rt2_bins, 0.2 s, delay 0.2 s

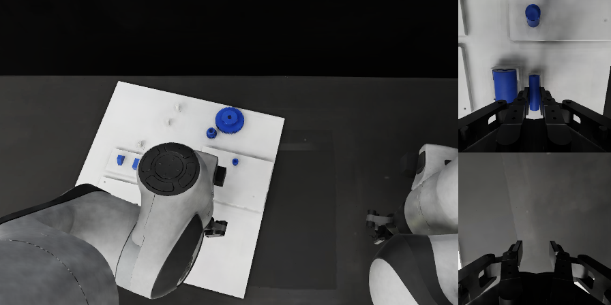R 357 -264 158, 0 0 -100, -25 -97 0, 36. L 399 63 52, 0 0 -100, -26 -97 0, 13. Camera 236 -2 822, 38 -1 -93, -1 -100 0

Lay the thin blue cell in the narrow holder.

0 128 128 128 128 128 128 147 127 128 128 128 128 128 254
